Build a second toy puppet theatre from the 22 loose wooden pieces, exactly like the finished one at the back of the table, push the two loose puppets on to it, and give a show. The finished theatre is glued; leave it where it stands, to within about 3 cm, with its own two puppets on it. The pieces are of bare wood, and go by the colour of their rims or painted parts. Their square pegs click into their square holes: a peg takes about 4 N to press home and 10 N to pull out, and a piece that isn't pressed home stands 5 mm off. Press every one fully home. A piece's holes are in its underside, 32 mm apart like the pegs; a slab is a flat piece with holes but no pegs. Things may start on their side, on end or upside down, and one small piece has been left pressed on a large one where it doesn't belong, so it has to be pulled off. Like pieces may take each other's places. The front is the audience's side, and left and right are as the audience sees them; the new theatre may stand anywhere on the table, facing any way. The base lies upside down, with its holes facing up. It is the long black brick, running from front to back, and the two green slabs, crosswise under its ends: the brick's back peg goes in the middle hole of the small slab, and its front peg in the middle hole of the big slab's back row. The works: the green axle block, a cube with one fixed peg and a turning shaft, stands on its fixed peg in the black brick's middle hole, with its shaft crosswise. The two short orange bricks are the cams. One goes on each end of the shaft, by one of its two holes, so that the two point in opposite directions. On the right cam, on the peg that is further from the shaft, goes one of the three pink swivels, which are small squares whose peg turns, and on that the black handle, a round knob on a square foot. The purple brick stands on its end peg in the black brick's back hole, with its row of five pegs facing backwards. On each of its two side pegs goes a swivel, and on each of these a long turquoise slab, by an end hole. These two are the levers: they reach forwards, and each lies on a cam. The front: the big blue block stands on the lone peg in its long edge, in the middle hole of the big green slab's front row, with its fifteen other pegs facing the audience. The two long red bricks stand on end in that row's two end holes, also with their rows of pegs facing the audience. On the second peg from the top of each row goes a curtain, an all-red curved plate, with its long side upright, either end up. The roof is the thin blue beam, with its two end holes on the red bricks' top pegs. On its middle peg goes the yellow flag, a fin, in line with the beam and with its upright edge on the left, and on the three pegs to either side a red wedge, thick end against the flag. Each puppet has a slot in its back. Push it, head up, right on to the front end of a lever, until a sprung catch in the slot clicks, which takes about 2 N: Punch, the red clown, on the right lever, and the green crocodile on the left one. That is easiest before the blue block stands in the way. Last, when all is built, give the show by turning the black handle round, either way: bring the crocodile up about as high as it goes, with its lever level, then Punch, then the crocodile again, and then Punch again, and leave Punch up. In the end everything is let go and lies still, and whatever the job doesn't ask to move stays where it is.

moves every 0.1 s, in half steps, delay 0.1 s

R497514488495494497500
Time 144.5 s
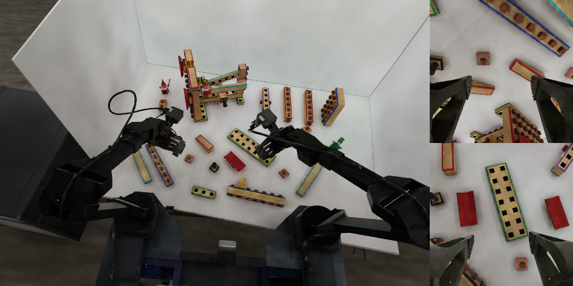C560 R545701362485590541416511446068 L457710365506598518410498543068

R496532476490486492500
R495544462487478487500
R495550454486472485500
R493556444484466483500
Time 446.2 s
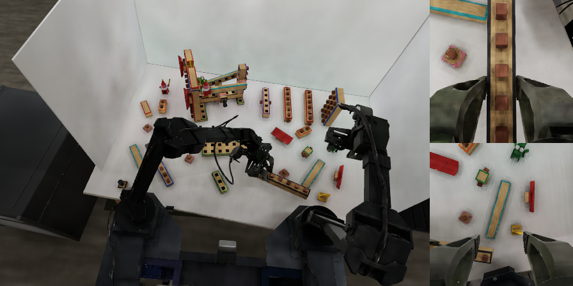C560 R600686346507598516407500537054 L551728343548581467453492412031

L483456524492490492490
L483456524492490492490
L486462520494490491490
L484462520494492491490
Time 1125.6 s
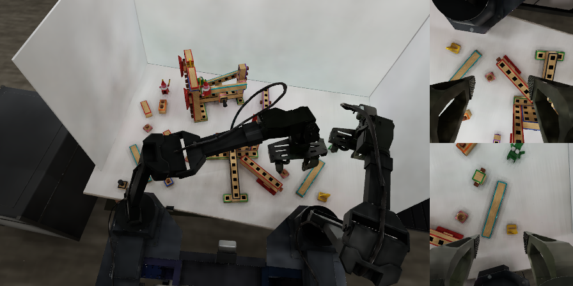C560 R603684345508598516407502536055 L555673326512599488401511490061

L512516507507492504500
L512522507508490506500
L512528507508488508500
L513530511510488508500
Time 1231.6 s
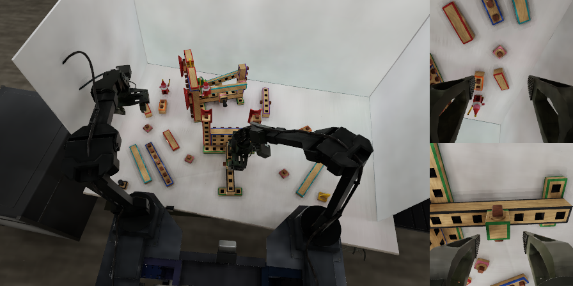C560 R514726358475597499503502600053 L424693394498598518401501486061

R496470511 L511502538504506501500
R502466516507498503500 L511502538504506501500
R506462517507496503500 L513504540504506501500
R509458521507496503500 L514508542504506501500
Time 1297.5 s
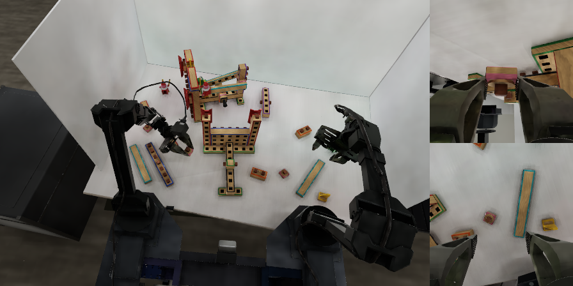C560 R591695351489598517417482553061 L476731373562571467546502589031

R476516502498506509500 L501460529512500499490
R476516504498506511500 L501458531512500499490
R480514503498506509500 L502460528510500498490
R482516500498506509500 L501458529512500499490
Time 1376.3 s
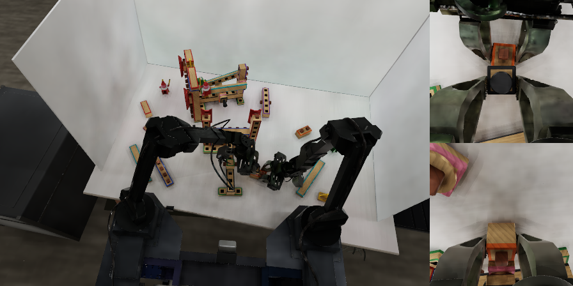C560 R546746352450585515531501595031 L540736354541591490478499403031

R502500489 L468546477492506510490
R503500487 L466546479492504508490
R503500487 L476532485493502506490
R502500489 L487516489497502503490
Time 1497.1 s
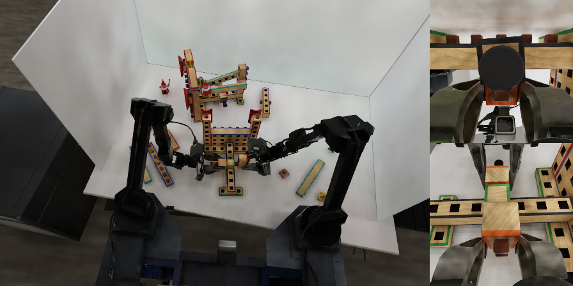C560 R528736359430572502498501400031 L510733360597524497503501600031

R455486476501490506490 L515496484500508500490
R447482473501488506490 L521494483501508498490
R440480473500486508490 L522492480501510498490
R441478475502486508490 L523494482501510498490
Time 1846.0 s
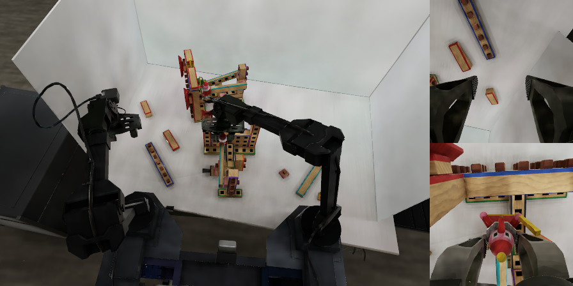C560 R506713373501600495400501505033 L422687363498598519402502479055

R476482514500496508490 L497490513
R475482514500496508490 L497492513
R476484512500496508490 L498494511
R474480512502496508490 L500496510
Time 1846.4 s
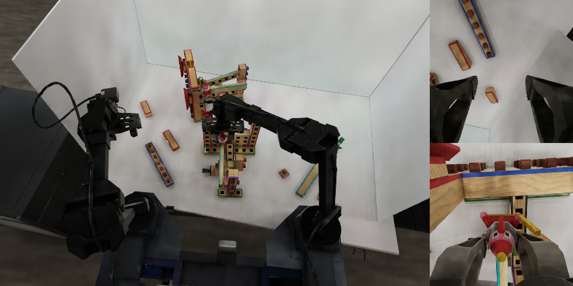C560 R506715373501600490400502506033 L422686363498598519402502479055

R478478513504496507490 L500496508
R476472514506496509490 L498494511
R478476511506496509490 L498496509
R476472514508496508490 L498496509
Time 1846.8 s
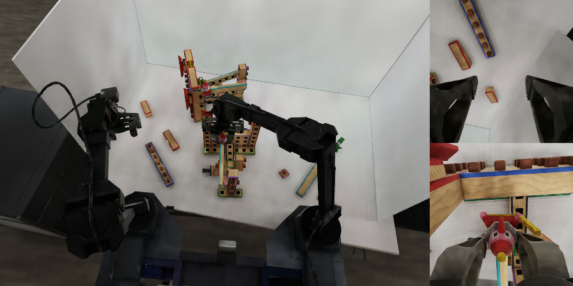C560 R506715373501599489400502506033 L422686363498598519402502479055

R476474512506494509490 L498496509
R476474512508494508490 L499496506
R478474513508496508490 L500496510
R478474513506496509490 L498496511
R478474513506496507490 L498496509
R478474511508496508490 L498496509
R478474511508496508490 L500496508
R478472511508496508490 L500496508
R480474511506494507490 L499496506
R478474511506494507490 L498496511
R480474513508496508490 L500496508
R476472512508496508490 L498496509
R480474513508496506490 L500496508
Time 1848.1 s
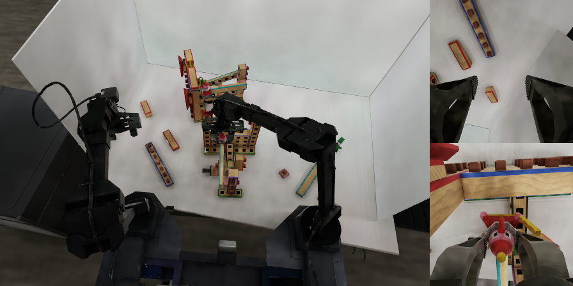C560 R506715373501599488400501506033 L422686363498598519402502479055

R480474513508496506490 L500496508
R478472511508496508490 L500496508
R478474511508496508490 L498496509
R478474511508496508490 L500496508
R480476511508494506490 L500496508
R480476511506496507490 L498498509
R478474511508496508490 L500496508
R475480506514494507490 L498496509
R472486502522492507490 L500496508
R470488503529490508490 L500496508
R472488504529492508490 L498496509
R472490502529492508490 L498498509
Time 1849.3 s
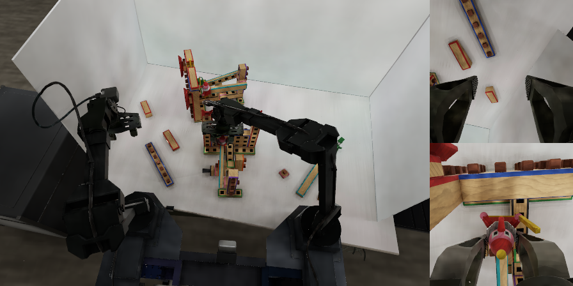C560 R506718373501600497400502505034 L422686363498598519402502479055

R472490502529492508490 L499498506
R472490502522492507490 L500498508
R472490502516492507490 L498494509
R472486502512492507490 L498496509
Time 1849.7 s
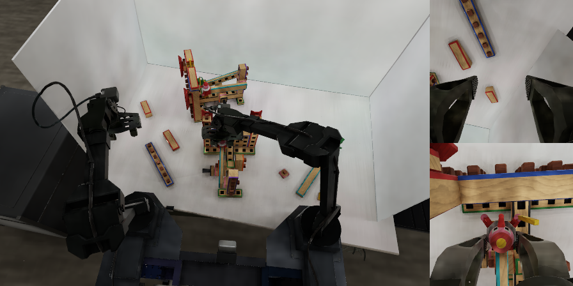C560 R506722373502600508400501505034 L422686363498598519402502479055

R473488500508492506490 L498496509
R475490500506492507490 L498498509
R475488500506492507490 L500496508
R475490500505494505490 L498496509
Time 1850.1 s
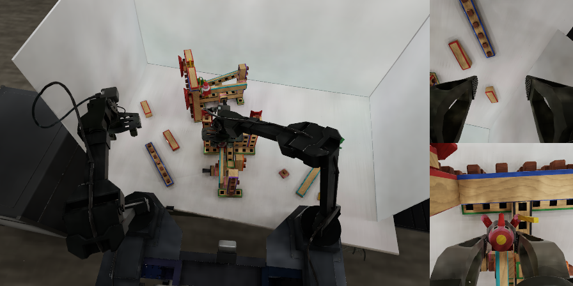C560 R506723373501600510400500505033 L422686363498598519402502479055

R476492502505494505490 L498494511
R475492500505492505490 L499498506
R476486502505492505490 L498496509
R476484502505492505490 L500496510
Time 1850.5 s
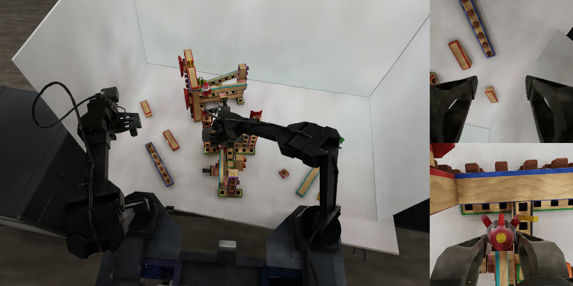C560 R506724373501600510400500505033 L422686363498598519402502479055

R474484502505494505490 L498496509
R478484503505494505490 L500496508
R476482502505494505490 L500496508
R474482502505492505490 L500496508
R474482502505492505490 L498496509
R476484502505492505490 L500498508
R473482500505492505490 L498498509
R474482502505494505490 L498496509
R476482502505492505490 L500496508
R476482502505494505490 L498494511
R476484502505492505490 L500496508
R476484504505494505490 L498496509
R478482501505492505490 L498496509
R476482504505494505490 L500496508
R476482502505492505490 L499498506
R476484502505492505490 L498494511
R476482502505494505490 L500496508
R475484500505494505490 L500496508
R476484502505492505490 L499498506
R475482500505492505490 L500498508
R476482504505494505490 L499496506
R476482502503494505490 L498498509
R476482502505492505525 L500496508
R474482504505494505525 L498496509
R474482504505494505521 L499498506
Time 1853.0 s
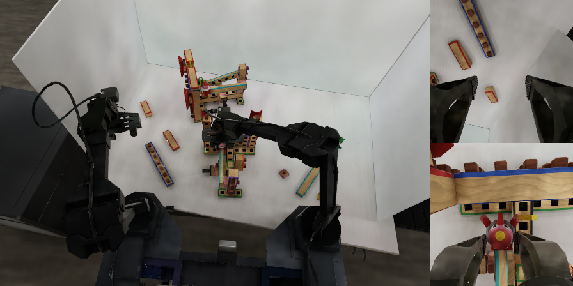C560 R506725373501600510400501505045 L422686363498598519402502479055

R474482502505494505500 L500496508
R475478506506494507500 L498496509
R475480506506494507500 L500496510
R475480506506494507500 L500496508
R475478506506494507500 L500496508
R475480506506494507500 L499498506
R472458494506494507500 L500496508
R471436482508494506500 L500496508
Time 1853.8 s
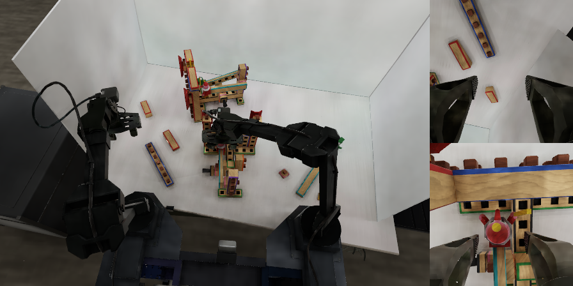C560 R506725372502600509400501505056 L422686363498598519402502479055

R463394492508494508494 L498496509
R455362509511492510494 L500494510
R459342520511494512500 L499496506
R463332519511494512500 L498498509
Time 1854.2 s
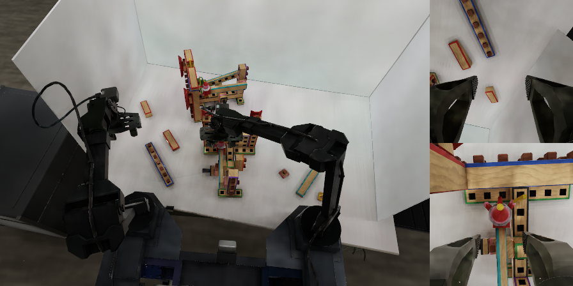C560 R505713370503600508400503505052 L422686363498598519402502479055

R487332526509500510500 L498496509
R510338533507504511500 L498496509
R531374544507508511500 L497496507
R550408556509512510500 L498496509
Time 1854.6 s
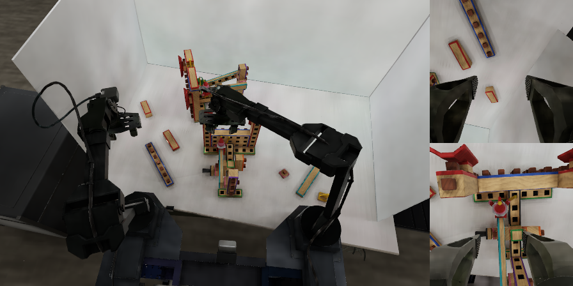C560 R507693372503600507400503507052 L422686363498598519402502479055

R552428558509510510500 L500498508
R528440541509504510500 L499498506
R530450540508506508500 L500496510
R539456544510508508500 L498496509
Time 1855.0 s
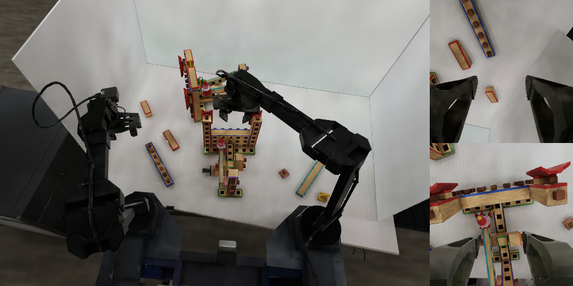C560 R517687379503600506401503515052 L422686363498598519402502479055

R553460549510510508500 L498498509
R539462542511508510500 L497496507
R542470538508508508500 L498496509
R544478537508506506500 L500496508
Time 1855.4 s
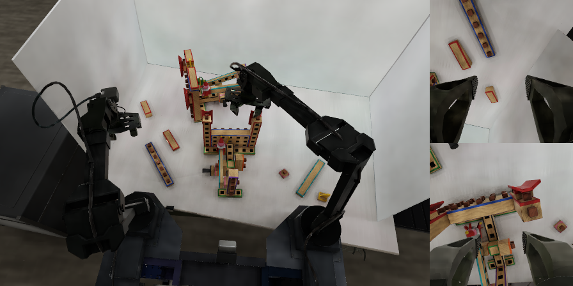C560 R527686385503600505403502523052 L422686363498598519402502479055

R557482542508510506500 L498496509
R541480536508508506500 L498498509
R543482533510506506500 L498496509
R549486534508506506500 L498496509
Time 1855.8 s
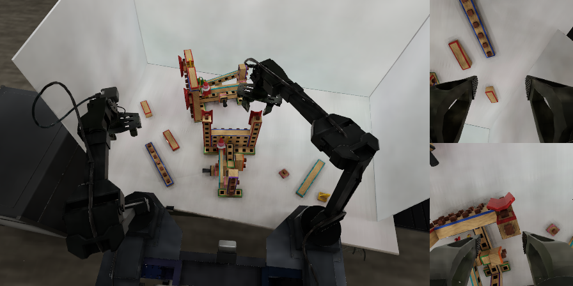C560 R537688390503600504405502531052 L422686363498598519402502479055

R560490535507510504500 L500496508
R547484532509508504500 L498496509
R546486530509508504500 L498496509
R550488527507506504500 L500498508
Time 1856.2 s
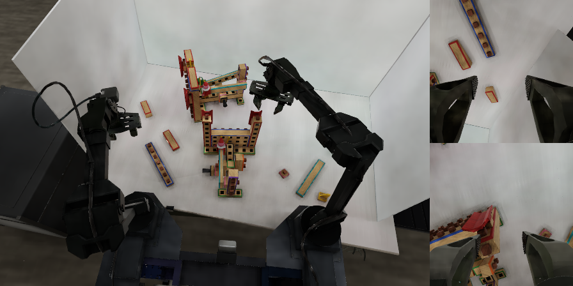C560 R548690393503600502408502538052 L422686363498598519402502479055

R565492530507510504500 L500496508
R548488528507508504500 L498496509
R549488524507508504500 L498496509
R553492523507508504500 L498496509
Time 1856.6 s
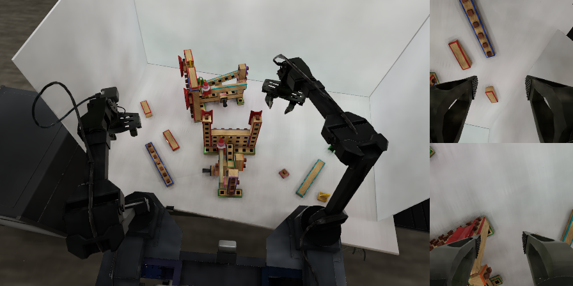C560 R559692396503600501411502545052 L422686363498598519402502479055

R565496524507510503500 L500496508
R553492523509508502500 L498498509
R552490521509506502500 L497498507
R555492516509508504500 L499498506
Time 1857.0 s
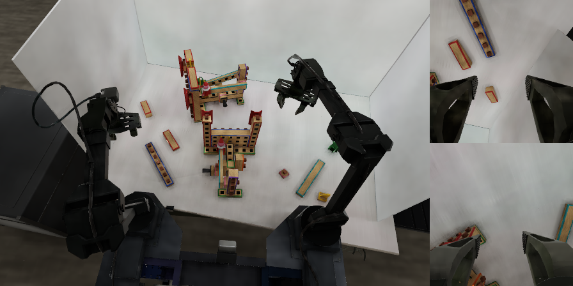C560 R570694397502600500415501552052 L422686363498598519402502479055

R569494515507510503500 L500496508
R554492518509508502500 L500496508
R552492512509508502500 L497496507
R556494510509508502500 L498496509
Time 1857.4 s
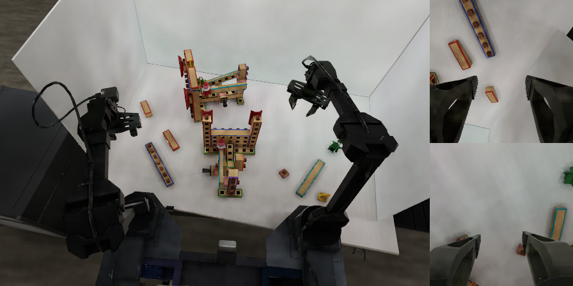C560 R581696396501600500419501559052 L422686363498598519402502479055

R570498508507510503500 L500498508
R556490512508508500500 L498498509
R553494508506508501500 L498496509
R557496505508508500500 L500496508
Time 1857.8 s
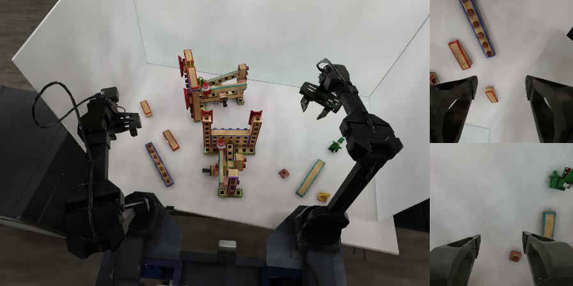C560 R592699395500600499424501565052 L422686363498598519402502479055

R572498500509512502500 L500498508
R557494505508508500500 L498496509
R554492502508506500500 L498496509
R559498497506508501500 L497498507
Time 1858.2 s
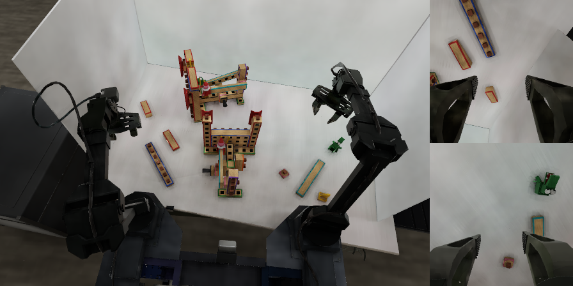C560 R603701392499600499429500571052 L422686363498598519402502479055

R570500492508512500500 L498498509
R557496497508510500500 L498496509
R553496498508508500500 L498496509
R556502493508508500500 L500496508
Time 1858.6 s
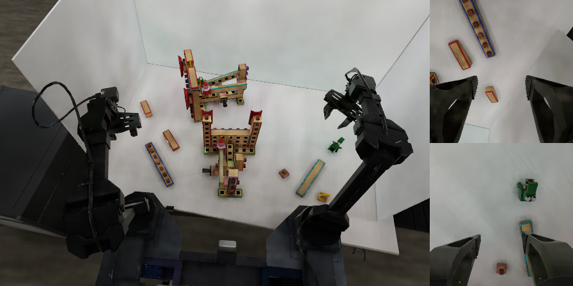C560 R614703388498600498435500576052 L422686363498598519402502479055

R569506486508510498500 L498496509
R554500494508508498500 L500496508
R539516501508504498500 L500498508
R526532506508502498500 L498498509
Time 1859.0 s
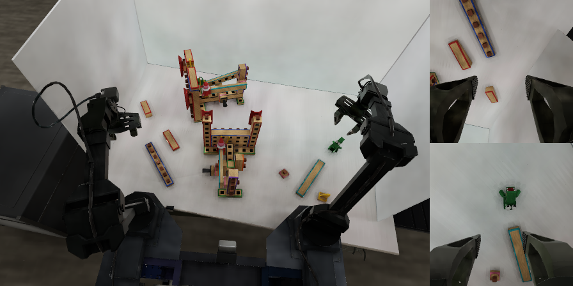C560 R623707384497600498441500581052 L422686363498598519402502479055

R521536510508500498500 L500496508
R523528511509500496500 L498496509
R517512512507500496500 L500498508
R512508516508498498500 L499498506
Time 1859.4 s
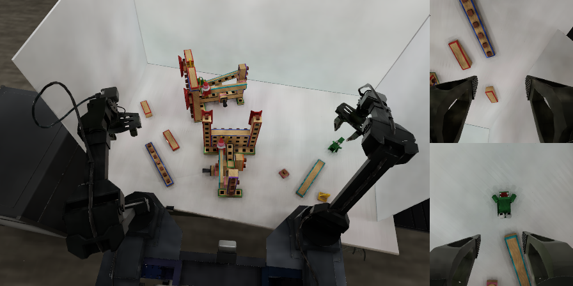C560 R626715382497600498443499582052 L422686363498598519402502479055

R506508517508496498500 L500498508
R508508519507496496500 L498496509
R508506517507498496500 L497496507
R507502521509496496500 L498496509
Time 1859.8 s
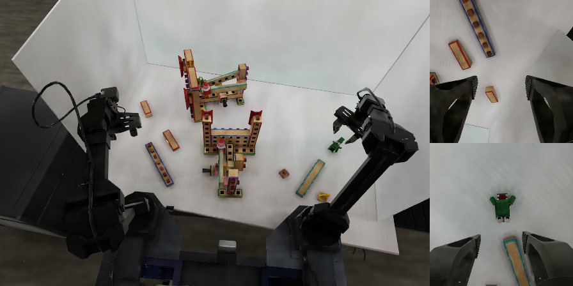C560 R626719382496600498444499583052 L422686363498598519402502479055

R505502519507496496500 L499498506
R507500521507496496500 L497496507
R507496523509496496500 L498498509
R506494519507496496500 L500496508
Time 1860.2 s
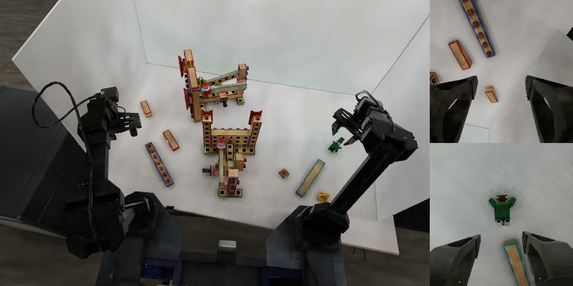C560 R626722382497600499444499583052 L422686363498598519402502479055

R505486521507496496500 L499496506
R507486521508496498500 L498498509
R507484521508496498500 L500496508
R506484519507496496500 L499496506
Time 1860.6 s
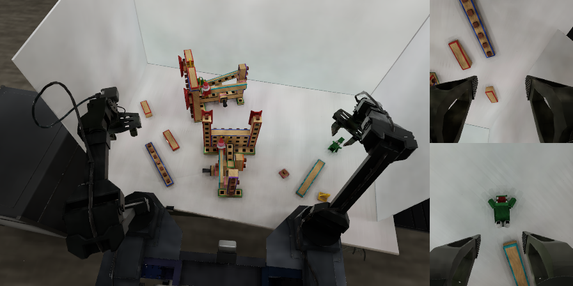C560 R626723381497600498443499582052 L422686363498598519402502479055

R507482521509498496500 L498498509
R507484521507498496500 L498496509
R507480523509496496500 L498496509
R507480523509496496500 L500496508
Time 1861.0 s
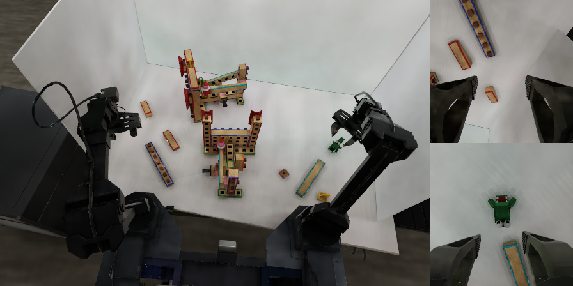C560 R626724381497600498443499582052 L422686363498598519402502479055

R507484521507496496500 L500496508
R507484521507496496500 L500498508
R507482521508498498500 L500498508
R505482521507498496500 L498496509
R507480523507496496500 L500496508
R507482523507496496500 L500498508
R508480525509496496500 L500496508
R507482523509496496500 L499498506
R508480525509496496500 L499498506
R505482521507496496500 L500496508
R507480523507496496500 L500496508
R507480523509498496500 L498496509
R507482523509496496500 L500498508
R508480525509496496500 L500496508
R505482523508496498500 L498496509
R505480523510496498500 L498496509
R505480523509496496500 L500496508
R507482523509498496500 L498496509
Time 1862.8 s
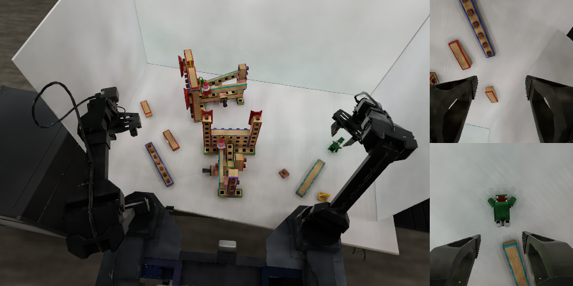C560 R626724381496600498443499582052 L422686363498598519402502479055

R509480522509498496500 L499498506
R507480521507498496500 L500498508
R512486526509496494500 L498498509
R519490530511494493500 L500496508
R522496534513494493500 L500498508
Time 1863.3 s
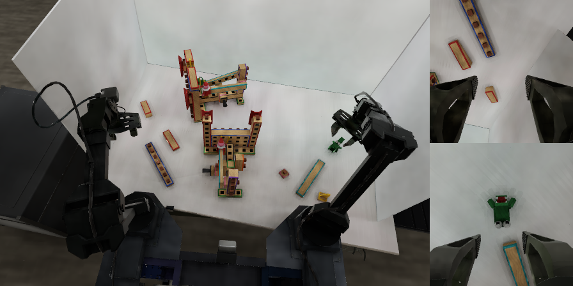C560 R626724381497600498443500582052 L422686363498598519402502479055

R527494537512494491500 L498496509
R523504529511494493500 L500496508
R517506527511494493500 L500498508
R510506526509496496500 L500498508
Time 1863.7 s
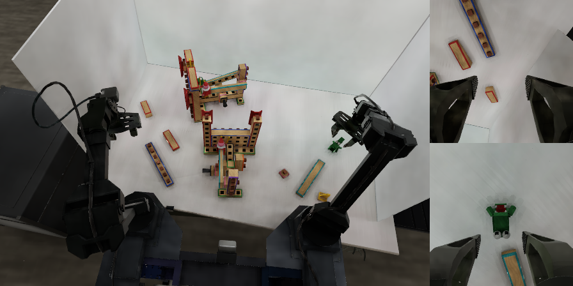C560 R628728382499600500442500582052 L422686363498598520402502479055

R508506525509496496500 L498496509
R507506521507496496500 L498496509
R507504521507496496500 L499498506
R505504519508496498500 L499498506
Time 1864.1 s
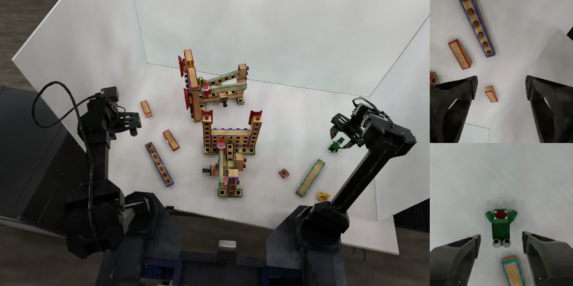C560 R628732383499600500442499582052 L422686363498598520402502478055

R507498521507496496500 L499498504
R509496522507496496500 L499500504
R507498521507496496500 L499498506
R510492524509496496500 L499500506
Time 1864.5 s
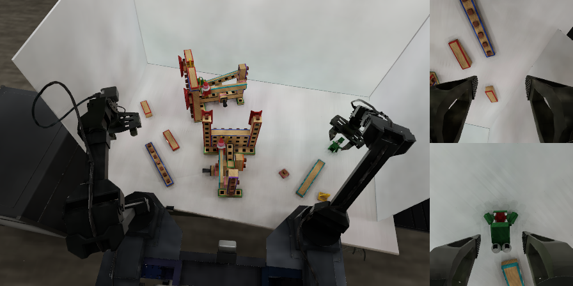C560 R628734382499600500442500581052 L422686363498598520402502478055

R505488523509496496500 L499498506
R505486523507496496500 L501496506
R507484523507496496500 L499500504
R507482523507496496500 L499498506
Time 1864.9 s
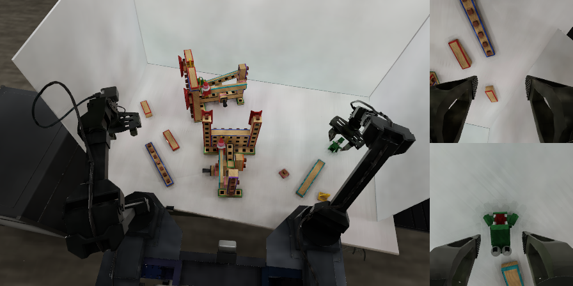C560 R628735382499600500442500581052 L422686364498598520402502478055

R507484523507496496500 L499498506
R507484523507496496500 L499498504
R508482525509498496500 L499498504
R506484525507496496500 L499498506
R508482525509496496500 L499498504
R508482525507496496500 L499498504
R510482524509498496500 L499498506
R508482525507496496500 L501498506
R508482525509496496500 L499498506
R508480525509496496500 L499498504
R508480525509496496500 L499498504
R508480525509496496500 L497496507
R510480524509498496500 L499498504
R507482523507498496500 L499500504
R506480525507496496500 L499498504
R506482525508496498500 L499498506
R508480525509496496500 L499498506
R508480527509498496500
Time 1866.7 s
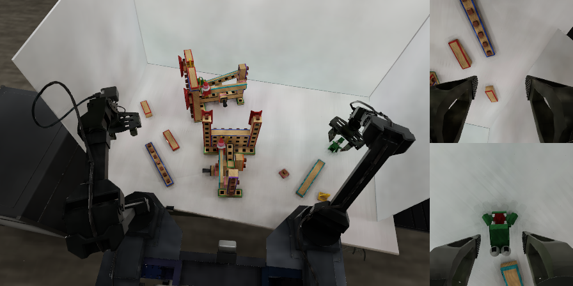C560 R628736382499600499442500581052 L422686364498598520402502478055

R508482525509496496500 L499498506
R508480525509496496500 L499500506
R508480525509496496500 L499498504
R508480525509496496460 L499500504
R510482524509496496460 L499500504
R508480525509496496463 L499498504
R508480525507496496481 L501500504
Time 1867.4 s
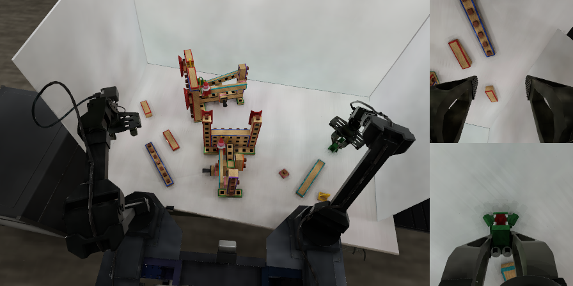C560 R628736382499600500442500581020 L422686364498598520402502478055

R509482522507496496481 L499498504
R508480525509496496481 L499498506
R508480527509498496490 L499500504
R508480525509496496490 L497496507
R508480525509496496490 L501498506
R507482523507496496490 L499498506
R508480525507496496490 L499498506
R508480525509496496490 L499498504
